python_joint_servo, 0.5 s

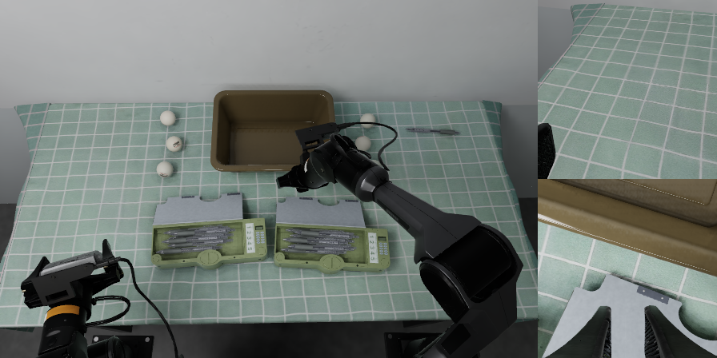R joints 32 105 -75 0 47 18, 353 -78 114, 22 15 -96, 29 -95 -8, 18. L joints 19 17 -7 -3 22 4, 178 348 182, 86 29 -43, 30 -95 -5, 99. Camera 4 12 871, 42 -2 -91, -2 -100 1
right.servo_j([0.555, 1.835, -1.317, -0.006, 0.828, 0.316])
right.gripper.move(0.018)
left.servo_j([0.340, 0.294, -0.126, -0.059, 0.390, 0.072])
left.gripper.move(0.099)

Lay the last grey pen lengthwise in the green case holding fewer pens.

right.servo_j([0.378, 1.822, -1.317, -0.085, 0.828, 0.629])
left.gripper.move(0.100)
